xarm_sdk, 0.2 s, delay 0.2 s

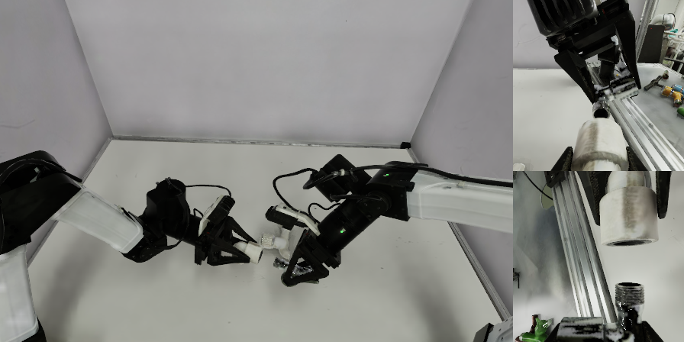R 137 -68 173, -29 63 -72, 81 -25 -54, 56. L 182 17 165, -32 -95 -7, -94 31 12, 38. Camera -165 -2 682, 75 1 -66, 3 -100 2
right.set_servo_cartesian([137.4, -68.0, 172.7, -143.4, -25.7, 55.0])
right.set_gripper_position(501)
left.set_servo_cartesian([182.2, 16.8, 164.8, 119.4, -81.9, -47.6])
left.set_gripper_position(342)

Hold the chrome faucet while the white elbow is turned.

right.set_servo_cartesian([137.5, -68.5, 172.5, -143.3, -25.5, 55.0])
right.set_gripper_position(140)
left.set_servo_cartesian([177.7, 4.4, 162.0, 106.4, -80.8, -35.4])
left.set_gripper_position(0)
